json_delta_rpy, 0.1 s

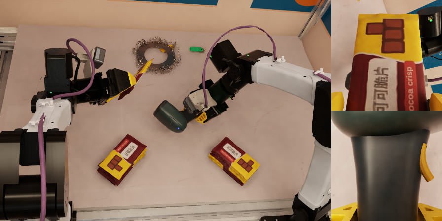R 327 -56 93, -1 49 -87, 83 49 26, 38. L 324 153 214, 35 -91 -22, -34 -35 87, 65. Camera -239 205 887, 58 -18 -80, -10 -98 14

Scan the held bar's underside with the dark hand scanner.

{"right": {"position": {"x": -4.4, "y": -0.4, "z": 6.1}, "rotation": {"roll": 1.0, "pitch": -1.0, "yaw": 1.0}, "grip": 0.00}, "left": {"grip": 0.25}}
